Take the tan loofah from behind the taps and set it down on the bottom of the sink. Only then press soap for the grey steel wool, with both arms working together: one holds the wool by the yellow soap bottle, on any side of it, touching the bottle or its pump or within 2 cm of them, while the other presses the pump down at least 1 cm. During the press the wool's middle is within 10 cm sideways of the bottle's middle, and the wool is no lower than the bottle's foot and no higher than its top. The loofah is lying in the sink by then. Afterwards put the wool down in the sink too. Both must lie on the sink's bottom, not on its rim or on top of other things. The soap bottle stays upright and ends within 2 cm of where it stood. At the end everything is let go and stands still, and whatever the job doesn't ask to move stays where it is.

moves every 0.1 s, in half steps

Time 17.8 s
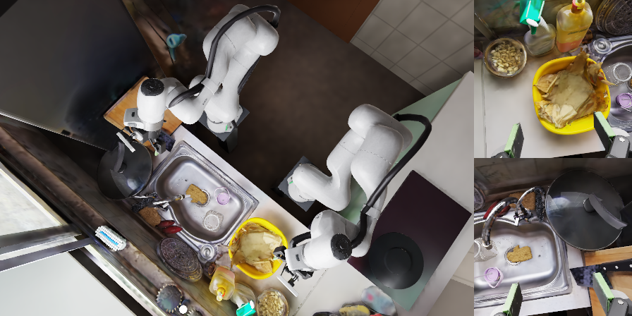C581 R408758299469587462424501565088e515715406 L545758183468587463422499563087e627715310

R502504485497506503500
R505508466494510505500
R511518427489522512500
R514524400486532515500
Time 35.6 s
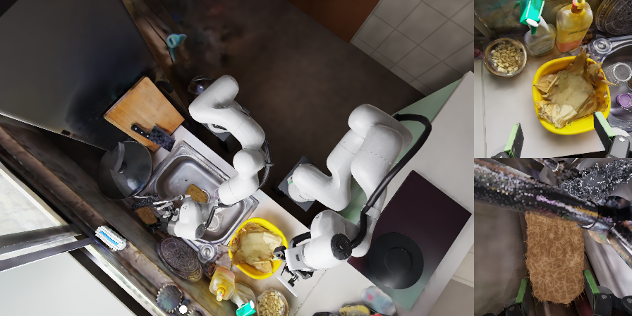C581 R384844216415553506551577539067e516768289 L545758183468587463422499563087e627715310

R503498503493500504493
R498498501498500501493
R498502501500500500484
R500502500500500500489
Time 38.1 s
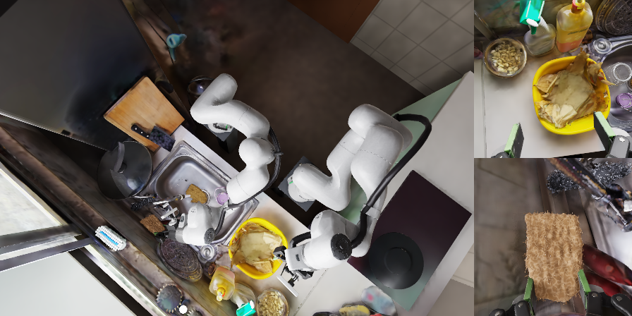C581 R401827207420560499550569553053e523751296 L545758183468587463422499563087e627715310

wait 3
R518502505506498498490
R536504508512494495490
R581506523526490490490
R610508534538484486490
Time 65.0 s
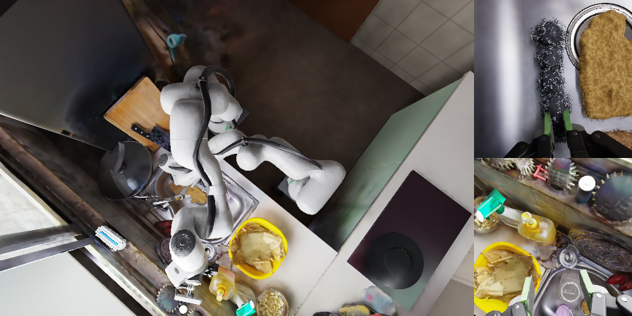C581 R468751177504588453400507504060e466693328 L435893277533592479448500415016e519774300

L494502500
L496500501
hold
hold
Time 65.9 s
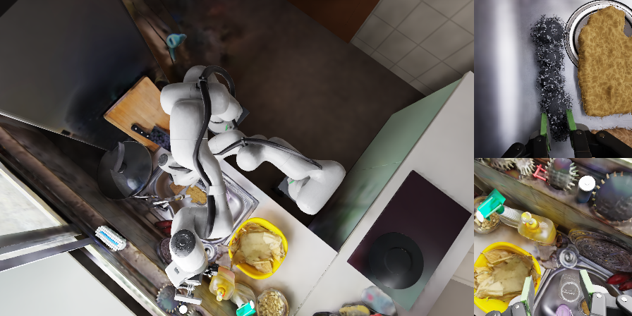C581 R468751177504588453400507504060e466693328 L434893277531593479447499415024e519774300

L504498499500500500512
L503486500
L501474502
L501446504
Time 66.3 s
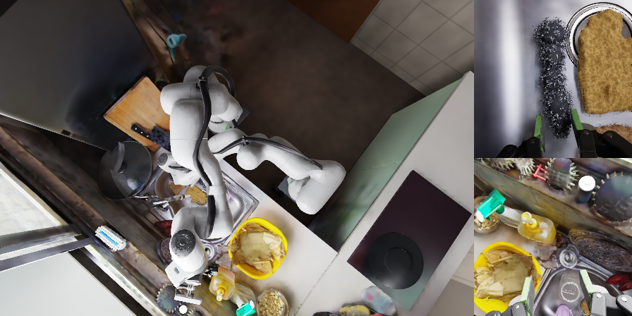C581 R468751177504588453400507504060e466693328 L434889278531593480448499415036e520771301

L505426503
L516400500
L526388496
L535380491
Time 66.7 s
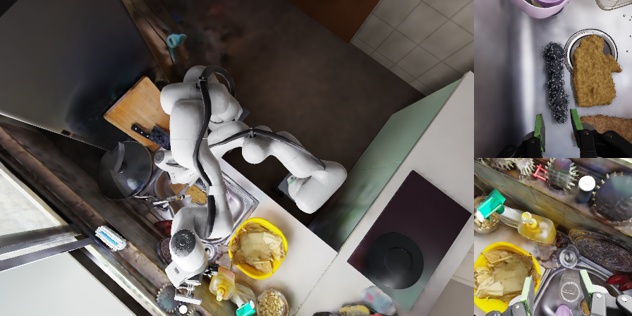C581 R468751177504588453400507504060e466693328 L437868278531593480448499415036e524756306

L536378493
L537378491
L535380491
L532394491
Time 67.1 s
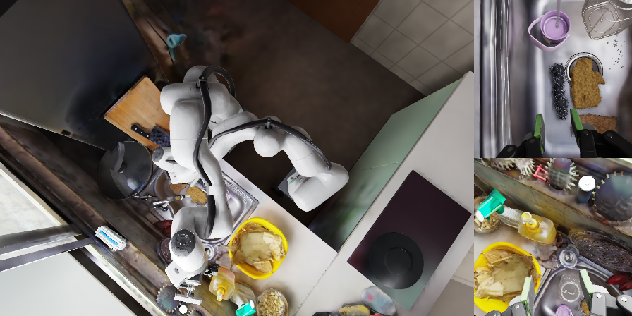C581 R468751177504588453400507504060e466693328 L443843276531593480448499415036e533739310

L527408492
L519440494e525478513
L513462497e516494512
L506490500
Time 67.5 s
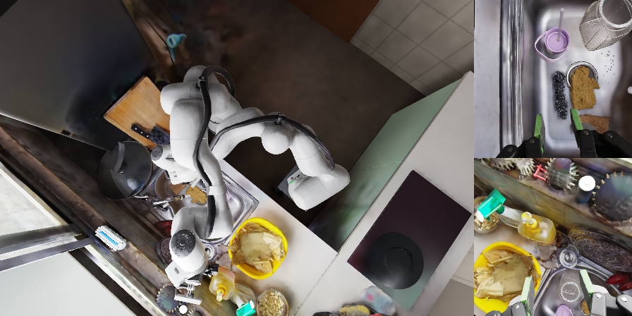C581 R468751177504588453400507504060e466693328 L447831275531593479447499415036e538733312

hold
hold
hold
hold
hold
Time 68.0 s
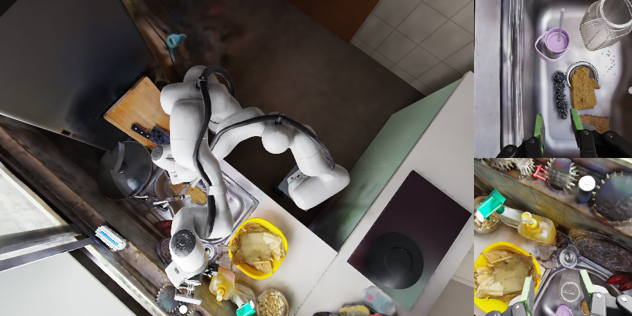C581 R468751177504588453400507504060e466693328 L447831275531593479447499415036e538733312

hold
hold
hold
hold
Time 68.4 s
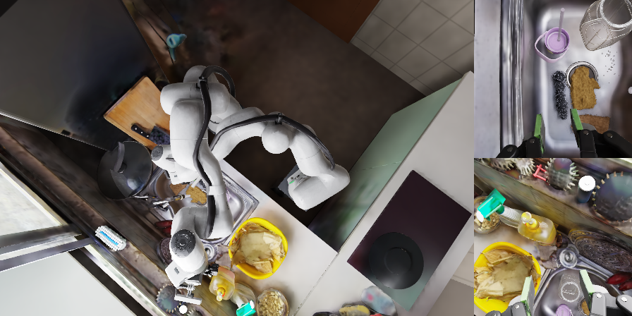C581 R468751177504588453400507504060e466693328 L447831275531593479447499415036e538733312

hold
hold
hold
hold
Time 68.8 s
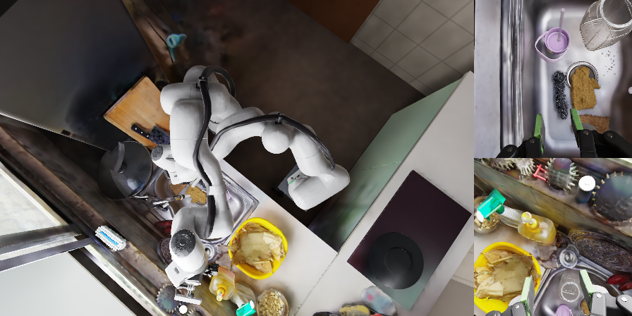C581 R468751177504588453400507504060e466693328 L447831275531593479447499415036e538733312

hold
hold
hold
hold
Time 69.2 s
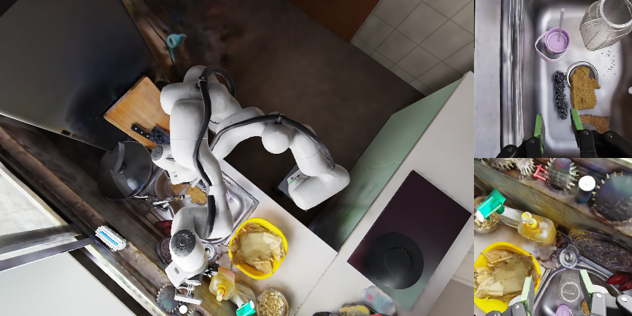C581 R468751177504588453400507504060e466693328 L447831275531593479447499415036e538733312

done
